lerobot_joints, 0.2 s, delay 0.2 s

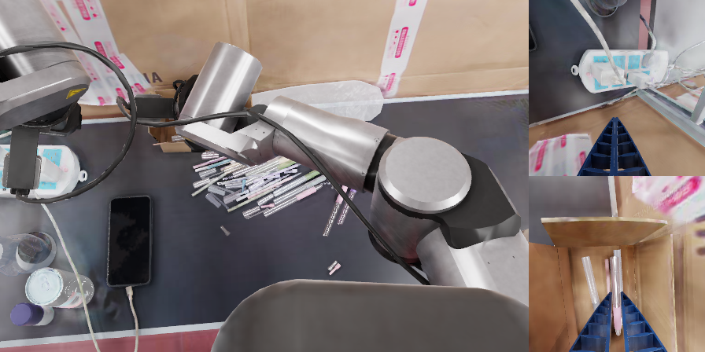R joints -87 -5 78 -48 114 -55 65, 478 155 45, 33 25 -91, 94 4 35, 10. L joints -101 76 -102 -103 -97 -83 35, 395 387 162, 4 44 -90, -10 89 44, 0. Camera 131 22 797, 30 1 -95, 4 -100 0
{"right_j1.pos": -87.3, "right_j2.pos": -4.6, "right_j3.pos": 77.9, "right_j4.pos": -47.8, "right_j5.pos": 113.7, "right_j6.pos": -55.1, "right_j7.pos": 64.7, "right_grip.pos": 10, "left_j1.pos": -100.8, "left_j2.pos": 75.9, "left_j3.pos": -102.0, "left_j4.pos": -103.0, "left_j5.pos": -96.7, "left_j6.pos": -83.0, "left_j7.pos": 34.8, "left_grip.pos": 0}

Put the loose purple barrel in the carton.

{"right_j1.pos": -87.4, "right_j2.pos": -4.5, "right_j3.pos": 77.9, "right_j4.pos": -47.8, "right_j5.pos": 113.7, "right_j6.pos": -55.4, "right_j7.pos": 64.8, "right_grip.pos": 24, "left_j1.pos": -100.8, "left_j2.pos": 75.9, "left_j3.pos": -102.0, "left_j4.pos": -103.0, "left_j5.pos": -96.7, "left_j6.pos": -83.0, "left_j7.pos": 34.8, "left_grip.pos": 0}
